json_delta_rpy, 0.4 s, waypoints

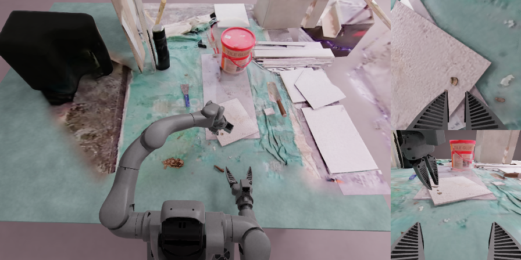R 342 -259 68, 93 1 -36, 2 -100 3, 119. L 586 -157 58, 24 -14 -96, -83 48 -28, 30. Camera -88 -44 1187, 52 2 -86, 3 -100 -1

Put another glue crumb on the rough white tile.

{"left": {"position": {"x": -9.2, "y": 111.0, "z": 13.6}, "rotation": {"roll": 1.3, "pitch": 7.0, "yaw": 27.6}, "grip": 0.26}}
